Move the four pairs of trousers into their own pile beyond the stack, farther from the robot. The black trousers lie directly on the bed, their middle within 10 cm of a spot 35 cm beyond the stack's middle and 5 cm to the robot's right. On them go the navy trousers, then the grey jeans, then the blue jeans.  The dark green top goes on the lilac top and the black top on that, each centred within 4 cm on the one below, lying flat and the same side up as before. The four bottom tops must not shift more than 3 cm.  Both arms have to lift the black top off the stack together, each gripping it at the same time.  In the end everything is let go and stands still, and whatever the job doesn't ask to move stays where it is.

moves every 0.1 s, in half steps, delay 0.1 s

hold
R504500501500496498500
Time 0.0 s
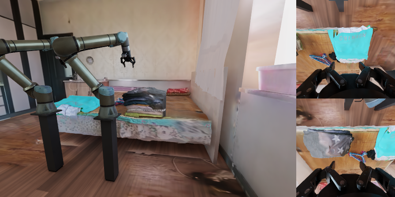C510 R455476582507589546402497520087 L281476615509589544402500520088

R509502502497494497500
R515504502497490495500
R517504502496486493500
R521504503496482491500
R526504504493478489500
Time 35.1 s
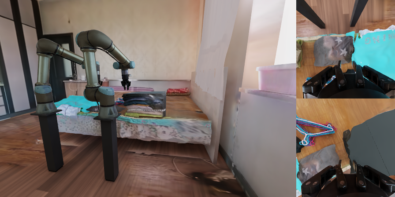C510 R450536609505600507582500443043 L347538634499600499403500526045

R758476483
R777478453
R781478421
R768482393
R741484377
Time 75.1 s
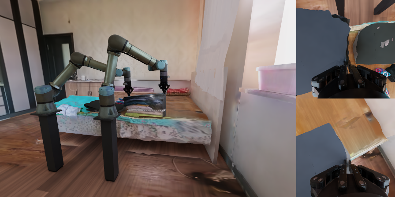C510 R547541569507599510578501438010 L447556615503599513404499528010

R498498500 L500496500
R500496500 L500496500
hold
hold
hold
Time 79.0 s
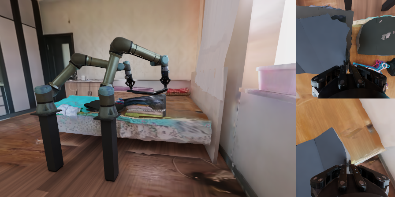C510 R553528591509599510581498442010 L453537631515598513403512523010

R510504531 L508498525499498494490
R512504530500498500490 L508496525499498494490
R510504531 L508498525499498494490
R510504531500496500490 L508498525500498494490
R510504531 L508498525500498494490
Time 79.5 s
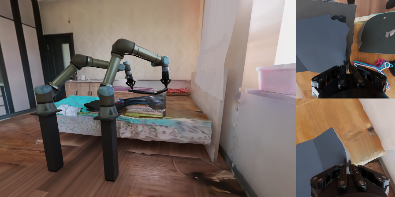C510 R556528598510599510582498443009 L455537636519597512404516521010

R509504529500496498490 L510496524500498494490
R510504531 L508498525499498494490
R510504531 L508498525499498494490
R510504531500498500490 L508498525499498494490
R509504529 L508496525500498494490
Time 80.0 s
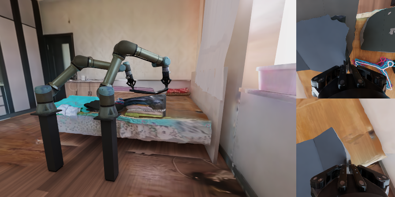C510 R558529606511599510584496445010 L457537642523596512404521519011

R510504531500498500490 L508496523500498494490
R510504531500498500490 L508496523500498494490
R510504531 L510498524499498494490
R510504531500498498490 L510498524499498494490
R510506531500498498490 L508498525499496494490
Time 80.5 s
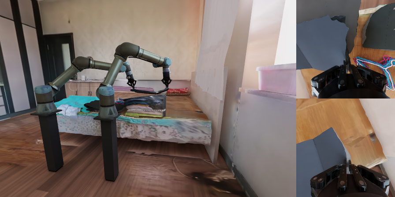C510 R561529612511599510584496446009 L459537646527596512405525518011

R510504531 L508498523500498494490
R510504531502496500490 L508498525500498494490
R510504531 L508498525500498494490
R510504531 L510496524499498494490
R510504531500498498490 L508496525499496494490
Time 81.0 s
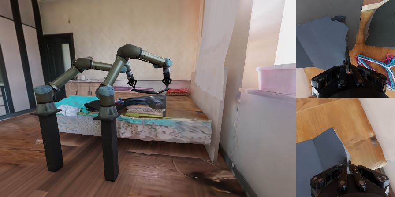C510 R563530620512599511585495448010 L461537652531594513406529516011

R509504529 L508498525499498494490
R510504531 L508498523500498494490
R512504530500498500490 L508498525500498494490
R510506531 L508498523500498494490
R508506531500496500490 L510498524499498494490
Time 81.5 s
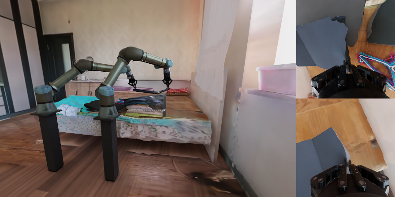C510 R566531627513598511586494449009 L462537657535593513407533514011

R508504531 L508496525499498494490
R508504531 L508496525499498494490
R510504531500498498490 L508498523500496494490
R510506531 L510498524500498494490
R510506531500496498490 L510498522500498494490
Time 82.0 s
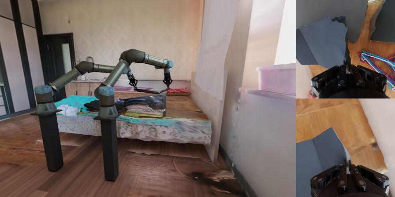C510 R568531634514598512587493451009 L464537662538591514408537512011

R510504531 L508496525499498494490
R509504529 L508498523499498494490
R509506529 L508498525500498494490
R509506529500498500490 L508498525500498494490
R510506531 L508496525500498494490
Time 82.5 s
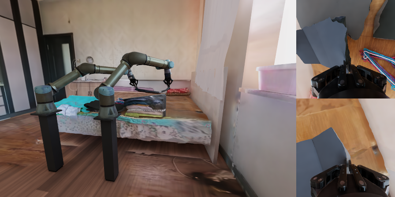C510 R570532641514598512588493452009 L466537667542590514409541511011

R508504531500496500490 L508496525499498494490
R508506531 L508498523499498494490
R510506531500496498490 L508498523499496494490
R510506531 L508498523500496494490
R509508529 L508500525500498494490
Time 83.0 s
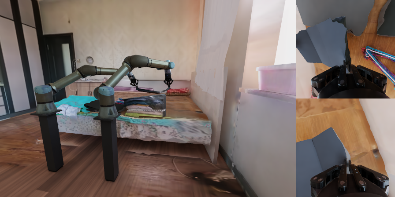C510 R573532649515598512589492455009 L468536673546588515411545508011

R509510529 L508502525500498494490
R509514529500498500490 L508506523498498492490
R507512529 L508506523500498492490
R507512529500496500490 L508504523500498492490
R507512529 L508504523500498492490
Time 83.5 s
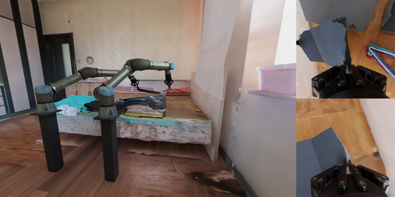C510 R575534655516598513589492455009 L470538678550585515413549507011

R509514529500496498490 L510504522498498492490
R507514527 L508504523498498492490
R508520523 L507510519500498494490
R505524519 L504516517500498494490
R504530517 L506522515
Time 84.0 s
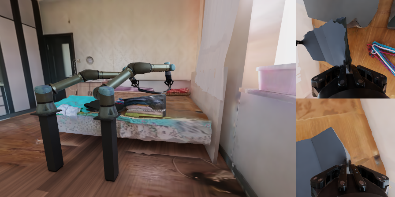C510 R577538661517598513590490457009 L472540682554583516416554505011

R504530517498498500490 L504524516499498494490
R506530517 L505520513500498494490
R504530517 L503520514500498494490
R504530517500498500490 L503524514499500494490
R504528516 L503522514
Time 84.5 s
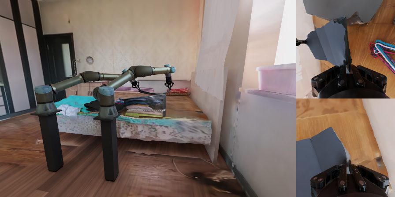C510 R578544665517598512590490458009 L472546685557581516418557504011

R502528510 L504520509
R501532506 L501524506
R499536502 L501528504
R499536502 L500530502500498502490
R498536500 L500528502
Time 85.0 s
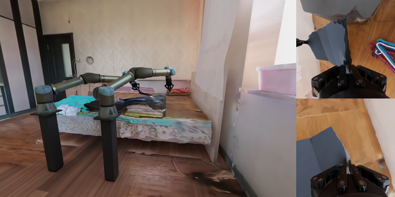C510 R579551666517598513590490458009 L473552686558580516419558504011

R500534502 L500526502
R500538500 L500530502
R500538502 L500530502
R498536500 L500530502500500502490
R498536500 L500530502
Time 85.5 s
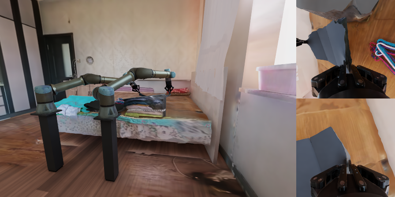C510 R579558667517598513590490458009 L473558687557581516418557503011

R498536499 L500528500
R500536498 L500526500
R500538498 L500528500500500502490
R500538498 L500528500
R500536498 L500530500
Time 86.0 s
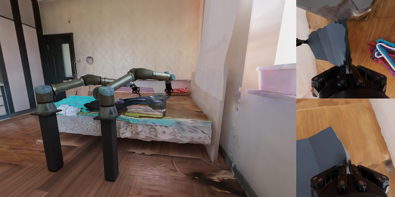C510 R579565667517598513590490458009 L473565687555582517417556503011

R500536498 L502528500500500502490
R500536498 L502530500
R500538498 L500528500
R500538498 L500526500
R500538498 L500530500
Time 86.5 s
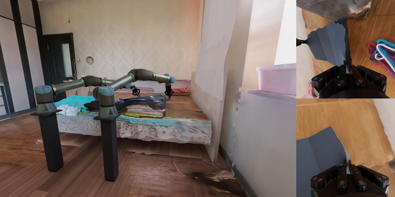C510 R579573667517598513590490458009 L473571687555582517417555503011

R500538498 L500530500
R500538498 L500530500
R500538498 L500530500
R500536498 L500528500
R500524498 L500518500
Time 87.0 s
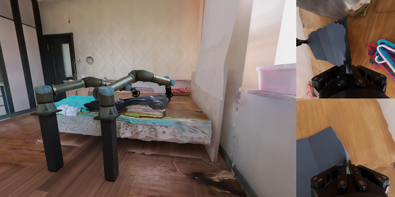C510 R579580667517598513590490458009 L473578686555582517416555503011

R500522498 L500516500
R499524496 L500518500
R501528496 L498522500
R499528496 L498520500
R500526498 L499518502
